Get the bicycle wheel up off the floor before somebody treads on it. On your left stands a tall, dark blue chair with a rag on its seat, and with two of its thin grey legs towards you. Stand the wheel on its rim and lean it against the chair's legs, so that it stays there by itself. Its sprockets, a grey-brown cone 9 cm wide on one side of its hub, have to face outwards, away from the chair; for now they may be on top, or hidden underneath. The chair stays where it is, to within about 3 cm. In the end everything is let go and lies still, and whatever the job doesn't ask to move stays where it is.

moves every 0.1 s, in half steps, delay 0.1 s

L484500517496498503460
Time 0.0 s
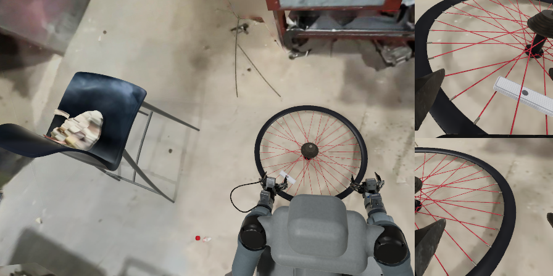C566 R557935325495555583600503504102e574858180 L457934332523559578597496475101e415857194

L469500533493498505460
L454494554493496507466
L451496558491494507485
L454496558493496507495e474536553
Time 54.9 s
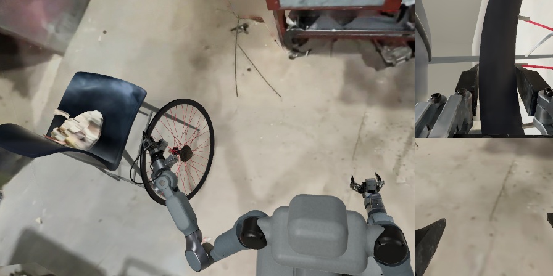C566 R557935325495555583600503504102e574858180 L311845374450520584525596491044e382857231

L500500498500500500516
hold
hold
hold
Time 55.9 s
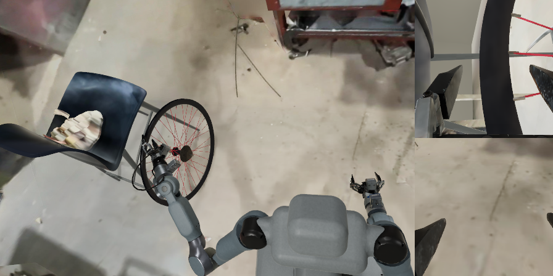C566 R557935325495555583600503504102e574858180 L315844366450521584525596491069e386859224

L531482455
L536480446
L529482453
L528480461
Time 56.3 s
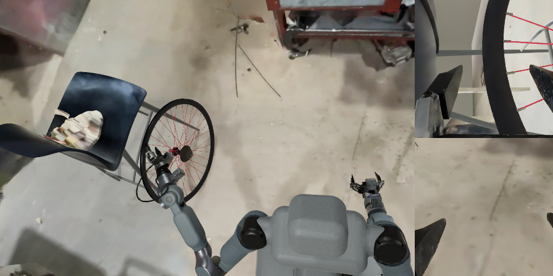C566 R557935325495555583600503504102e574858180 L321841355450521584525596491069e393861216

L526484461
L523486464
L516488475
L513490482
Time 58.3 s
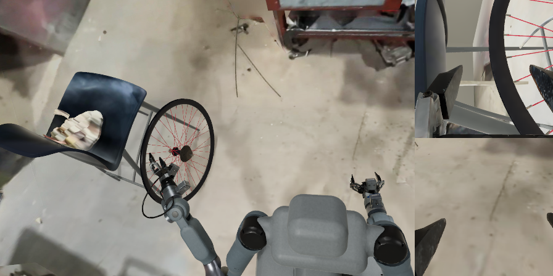C566 R557935325495555583600503504102e574858180 L330836342450520584525597491069e403861206

hold
hold
hold
hold
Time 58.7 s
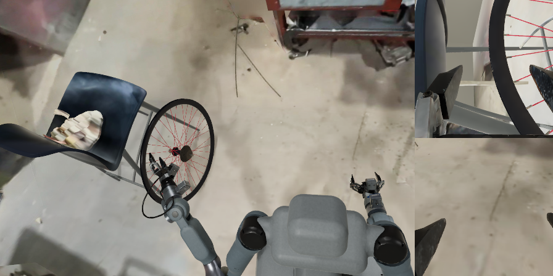C566 R557935325495555583600503504102e574858180 L330836342450520584525597491069e403861206

done
